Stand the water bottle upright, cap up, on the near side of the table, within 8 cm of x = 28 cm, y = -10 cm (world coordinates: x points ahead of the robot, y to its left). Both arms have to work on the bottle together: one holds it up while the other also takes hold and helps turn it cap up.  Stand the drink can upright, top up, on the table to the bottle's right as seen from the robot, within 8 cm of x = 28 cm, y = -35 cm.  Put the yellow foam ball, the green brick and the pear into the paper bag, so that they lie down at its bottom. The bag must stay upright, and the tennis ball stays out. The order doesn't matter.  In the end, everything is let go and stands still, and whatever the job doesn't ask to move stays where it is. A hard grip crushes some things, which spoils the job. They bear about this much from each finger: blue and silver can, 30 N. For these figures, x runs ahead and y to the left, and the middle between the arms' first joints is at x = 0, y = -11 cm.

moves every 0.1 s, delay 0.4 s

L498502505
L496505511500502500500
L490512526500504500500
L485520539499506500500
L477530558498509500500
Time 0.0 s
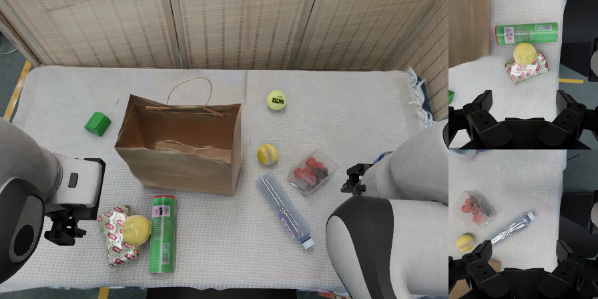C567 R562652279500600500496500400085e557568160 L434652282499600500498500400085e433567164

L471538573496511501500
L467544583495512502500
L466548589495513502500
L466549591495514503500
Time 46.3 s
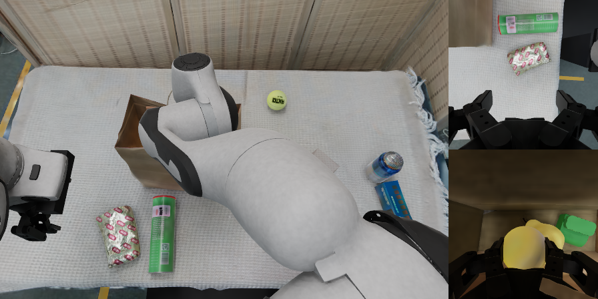C567 R485697325499598480401501511050e530579241 L424647284500600500498500400085e443567166

R497505506e487506500
R496504506
R495502504
R496500504
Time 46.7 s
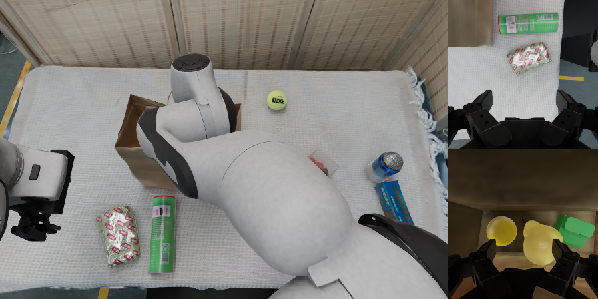C567 R484697325498598480400500510075e529579241 L424647284500600500498500400085e443567166

R498499504
R500498503
R501499501
R501499499
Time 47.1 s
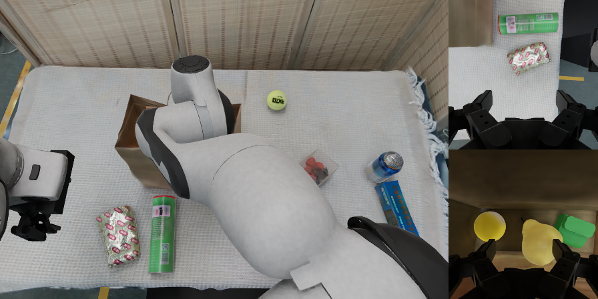C567 R484699325498598480400500508075e526580240 L424647284500600500498500400085e443567166

R501499497
R501499497
R501499497
R501499498
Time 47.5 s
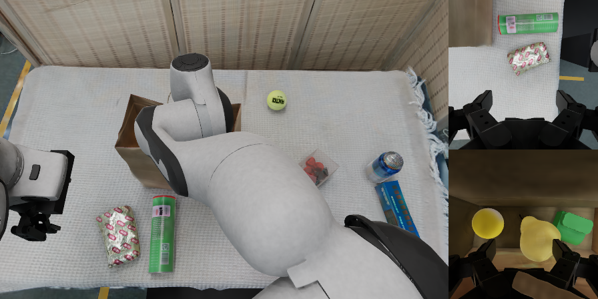C567 R483698327498598481400499508075e526581241 L424647284500600500498500400085e443567166

hold
hold
hold
R500493500
R500488500
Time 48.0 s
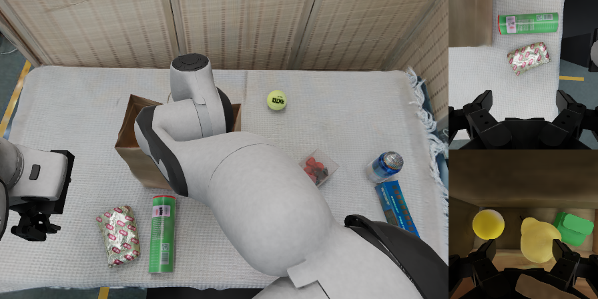C567 R483699326498598480400500508075e526581241 L424647284500600500498500400085e443567166

R500471501
R501457502
R501435502e509482480
R503419502e511479476
R502408501
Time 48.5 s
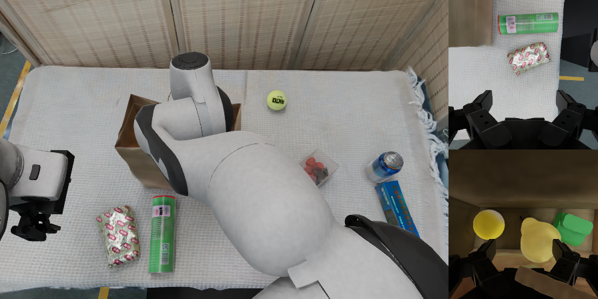C567 R483697326498598480400500508075e526580240 L424647284500600500498500400085e443567166

R501405500
R502408501 L506502500500501501500
R505411503502501497500 L512505500501502501500
R510423503503500496510 L529511500502506502500
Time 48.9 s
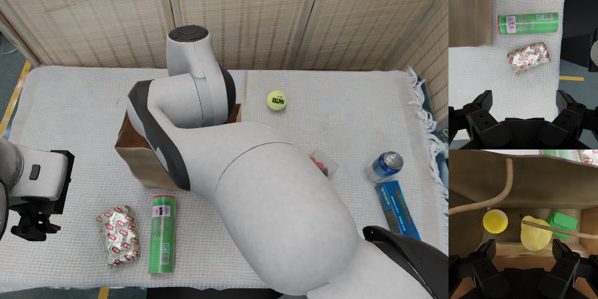C567 R483680328497598479400499508075e528577237 L424647284500600500498500400085e443567166

R513434502504499497510 L543518500503509503500
R529451494507493500509 L563527500505514504500
R545463486511487503500 L577534499507517504500
R564478474514479508500 L585538498508518504500
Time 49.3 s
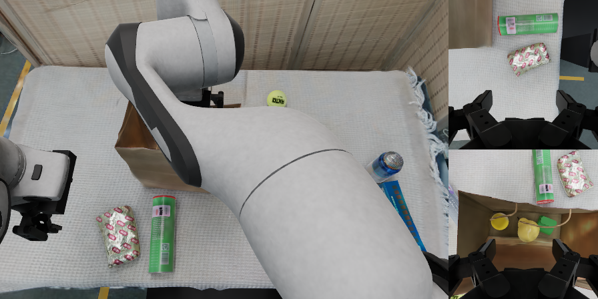C567 R482650328494598479400496506075e533572232 L425647284500600500497500400085e442567166

R577489463517474512500 L586540497508519504500
R583501452518470515500 L585540498508519504500
R584508444519469516500 L585541500507520504500
R581514441520468516500 L586543502506520504500
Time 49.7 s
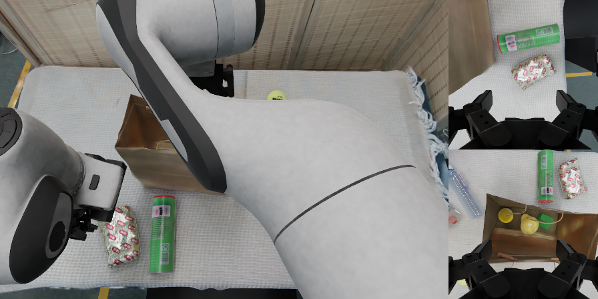C567 R488634329494599485400493496085e539568227 L443653285496600504482503402085e441567165

R577517442521467516500 L589546504504520503500
R574520443521467516500 L590549505503520503500
R572520446522468516500e585530419 L591549507503520504500
R571520448522468516500e579538423 L593548510503521504500
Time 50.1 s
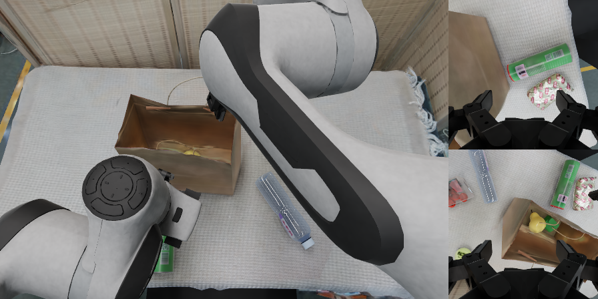C567 R512631321482598497408482465085e559561209 L469662284491598515462511408085e440567165

R569520449522468517500 L595548511502521503500
R567519450523468517500 L594549512501520502500
R543513463517478512500 L571538512498514499500
R542513463516478511500 L569537510496513498500
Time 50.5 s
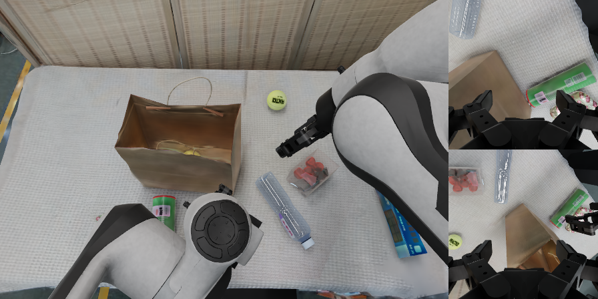C567 R538635308464593504430476433085e582564189 L494673283489596525443515419085e444563177

R523508474512485506500 L552528511496510497500
R534512471513481507500 L560537510497511498500
R546515466515477509500 L571546509498514500500
R552516465516476510500e527538474 L570553508498513500500
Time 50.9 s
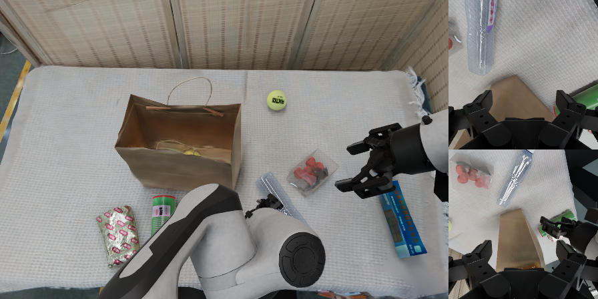C567 R559640297446584507457480412085e600574174 L516684285487593534428515432085e450561200

R553512467516478511500e527539477 L564560508496511500500
R539507475513483508500 L544555509495507500500
R527504483510488504500 L527545511496504500500
R512502491506493500500 L516528511497502500500
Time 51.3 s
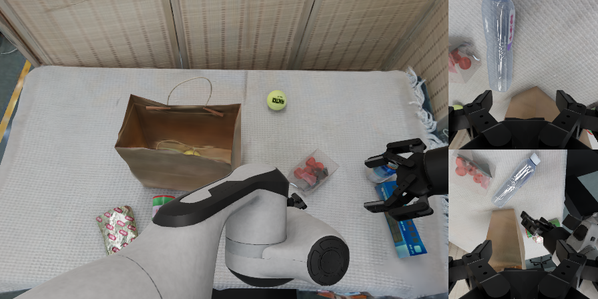C567 R571643290437577504478487403085e607583167 L531691289490592539420516442085e450566224

R503502496503495498500 L510514509
R499503498502497497500 L509506506
R499503499501498497500 L508503503
R500503500501498497500 L507504501
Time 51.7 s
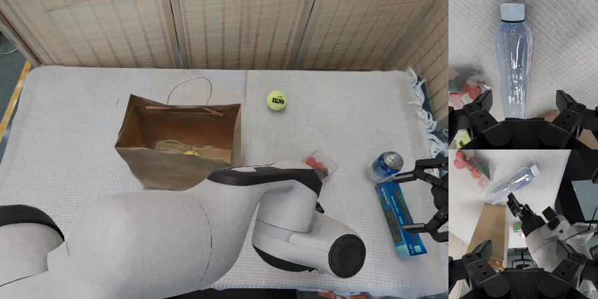C567 R584646282428569502495497400085e613590163 L542705290492593536416513447085e456576243

R500503500501498497500 L506505501
L506506501
L505506501
L504506500
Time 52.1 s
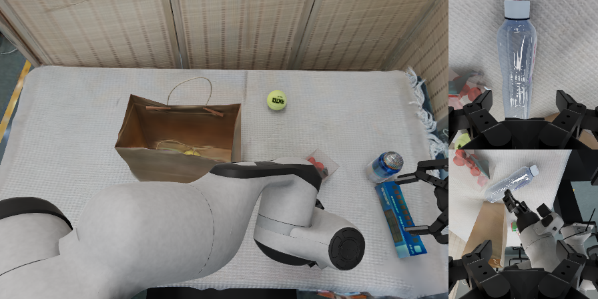C567 R584645282427569501497499400085e614591163 L543706292492593536416513447085e457578246

L502504500
L501502500
hold
L499498500
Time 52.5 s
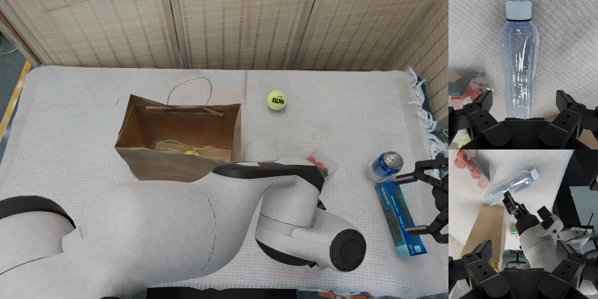C567 R584646282429571500500500400085e614592163 L544707292492593536415513448085e457579247

L499498500
L499498500
L499498500
L499498500
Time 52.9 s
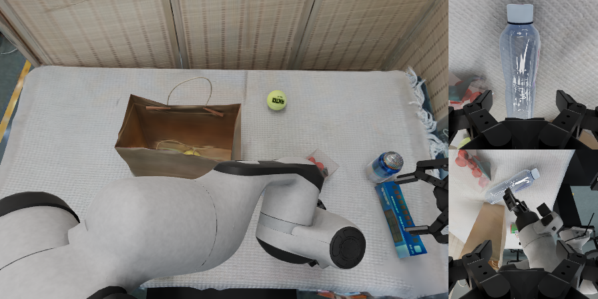C567 R584646282429570501500500400085e615593163 L545708292493593535416513448085e457580248

L499498500
L499498500
L499498500
L499498500
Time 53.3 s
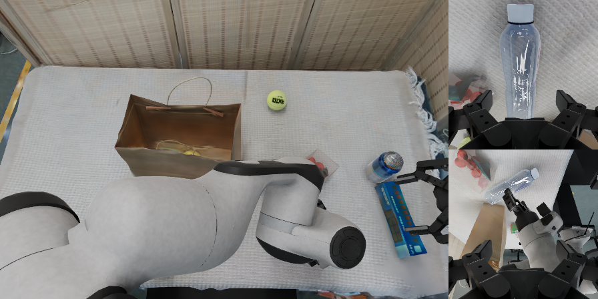C567 R584646282429570500499500400085e615593162 L545708292493593535416513448085e457580248

L499498500
L499498500
L499498500
L499498500
L499498500
L499498500
L499499500
L498499499
L498500499
L498500498
L498501498
L498501498
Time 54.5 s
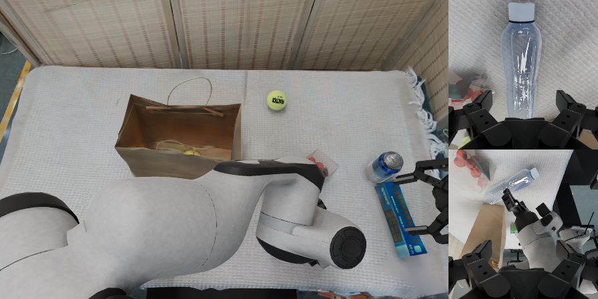C567 R584646282429570500499500400085e615593163 L545708292493593536416513448085e457580248

L497501504500501500489
L496501510500502500489
L494510520500503499490
L493520528500503499500
L495532529499503499500
L499543525498502499500
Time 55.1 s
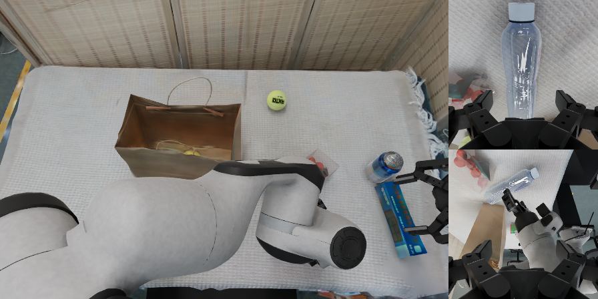C567 R584646282429570500499500400085e615593163 L545708292493593536416513448079e457580248

L506544517497502498500
L511542512496501498500
L514532507497500497500
L515522506498500497500
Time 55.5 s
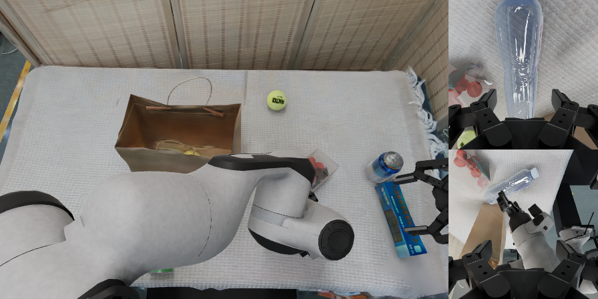C567 R584646282429570500499500400085e615593163 L541710299492592539415514450074e457581249

L514515505498500497500
L512511505
L511510505499499498460
L510511504499499498460
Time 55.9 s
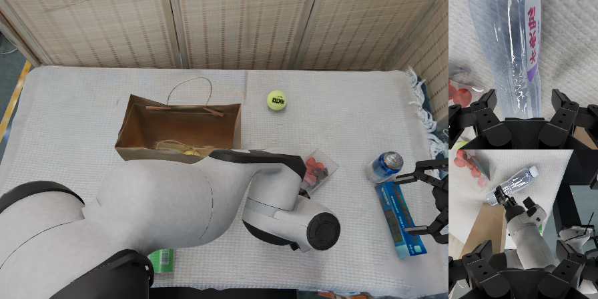C567 R584646282429570500499500400085e615593163 L539719302492592538414513451074e458585254

L509511503499499498460
L507510502498500498460
L504511500498500499460
L503511500498500499460
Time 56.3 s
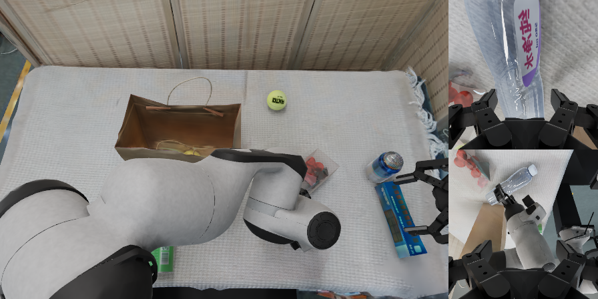C567 R584646282429570500499500400085e615593163 L541719303493592538414513451065e459587255

L503511499
L502511499
L502511499
L502511499
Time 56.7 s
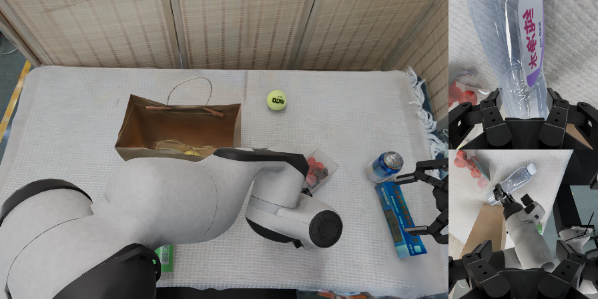C567 R584646282429570500499499400085e615593162 L542719303494592538414514451057e459587255

L502511499
L502511498
L502511498
L502511498
L502511498498500499518
L502511499498500499518
L502511499498500499518
L502511499498500499512
L502506500
L502499501
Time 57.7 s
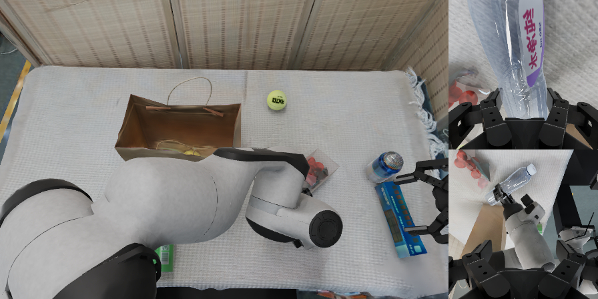C567 R584646282429570500499499400085e615592163 L542720304494592538414515451060e459588256

L502494502
L500492502
L499493501
L498494499
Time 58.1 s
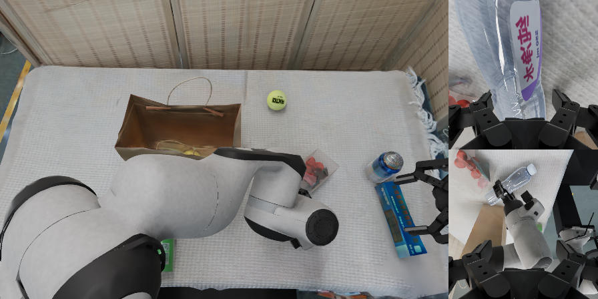C567 R584646282429570500499499400085e615592163 L542724303495593536414514451075e460590258

L497495499
L497495499
L496495499
L496497498
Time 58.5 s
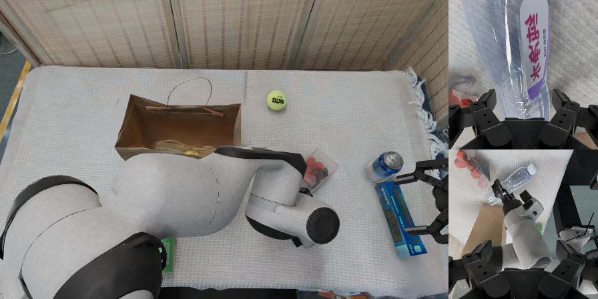C567 R584646282429570500499499400085e615592163 L543724304495593536414515451075e460590258

L496498497
L496500497
L496501497
L497501498
L498500499
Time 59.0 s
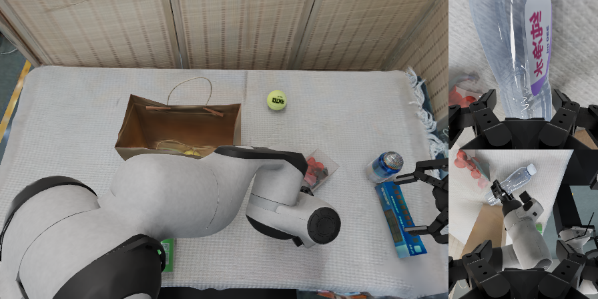C567 R584646282429570500499499400085e615592163 L544722304495593537414515451075e460590257

hold
hold
hold
hold
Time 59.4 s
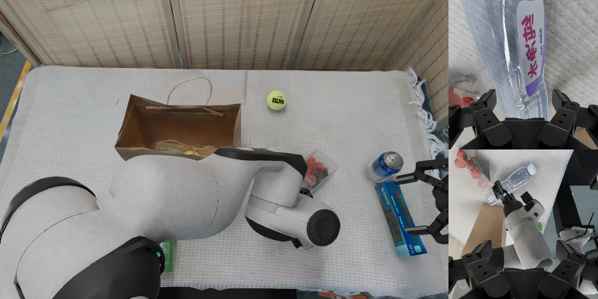C567 R584646282429570500499499400085e615592163 L543722303495593537414515451075e460589257

hold
L499501500499497500500
L499501500499496500500
L499501500499492500500
L500500500499489500500
L502500499499489501500
L504500499499491501500
L507499499499494500500
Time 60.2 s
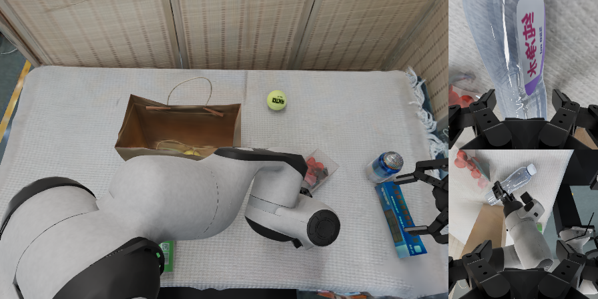C567 R584646282429570500499499400085e615592163 L542722303494593537415515449075e460589257

L508500500499496500500
L508500501499497500460
L507500501499498500460
L507501501499499500460
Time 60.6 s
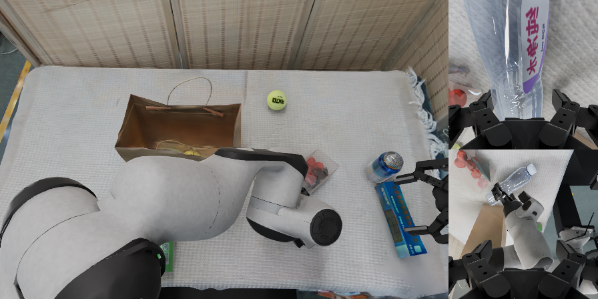C567 R584646282429570500499500400085e615592163 L540722303490593537420515442075e460589256

L506501501499499500460
L505503501499500500460
L503504501499500500460
L501504501499501500460
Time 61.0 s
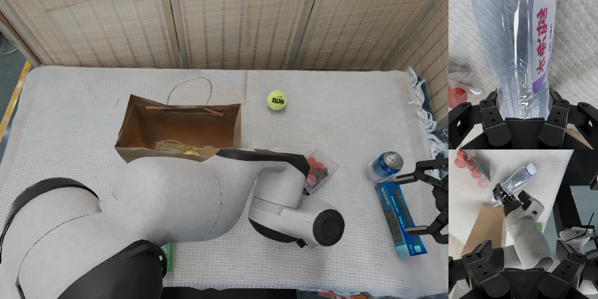C567 R584646282429570500499500400085e615592163 L541722303490593536421515440057e461589256

L501505501
L501504501
L501504500
L502503500
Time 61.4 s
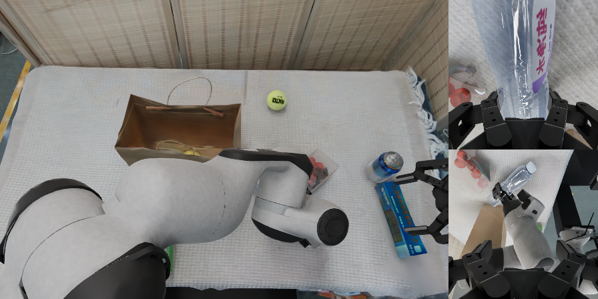C567 R584646282429570500499500400085e615592163 L542721303489593536422515439056e462589256

L502502500
L501502499
L501502499
L501502499
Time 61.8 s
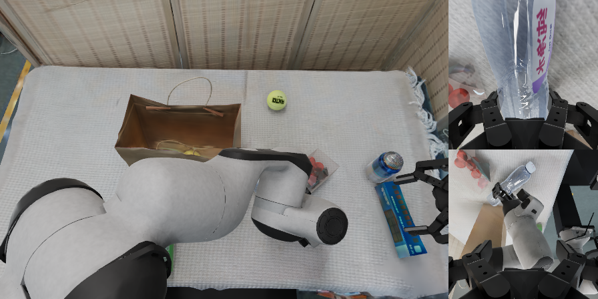C567 R584646282429570500499500400085e615592163 L542722303489593536422515439056e462589256

L501502499
L501502499
L500497497
L498493495499499499490
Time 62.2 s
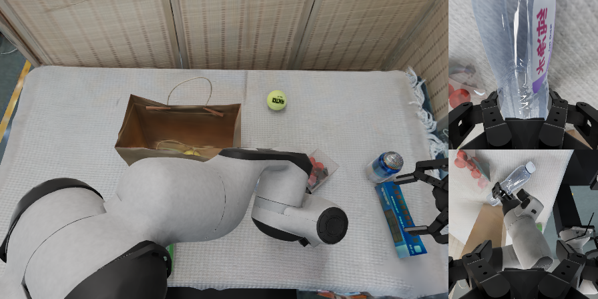C567 R584646282429570500499500400085e615592163 L542722304489593536421514440056e462590256

L491486483498496499490
L483480473498494498490
R494501499500500501500 L468471458497489497490
R489502499500500503500 L452463446497485497490
R473506498501500507500 L434451445497479496490
R460509496501501511500 L421443449497475496490
R441513494501500516500 L412437464498473496490
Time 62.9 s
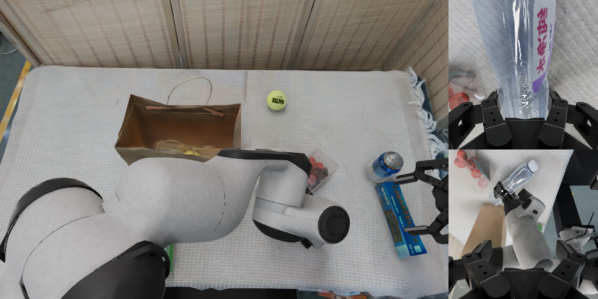C567 R584646282429570500499499400085e615592163 L543722300490594532424514437055e460588255

R453510494501500513500 L423451480502480500490
R444511493501500516500 L425458490504484502490
R461504495502500513500 L436470492505486503490
R448506495502500516500 L436469493502485502490
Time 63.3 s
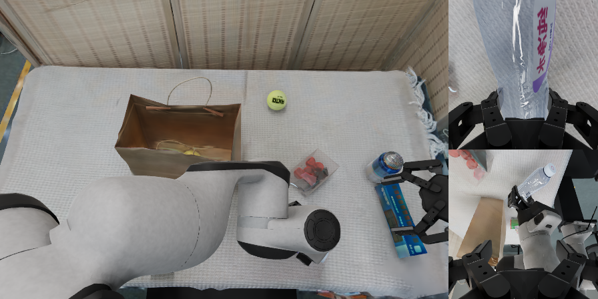C567 R576648282425566501499499400085e615593162 L535711283494598517439510421055e453576245

R461503497502500513500 L442473496503487503490
R446507497502500516500 L432464500502483502490
R434509497502499517500e522524511 L421458501501479501490
R421513497501498518500e528524522 L414452500499477500490
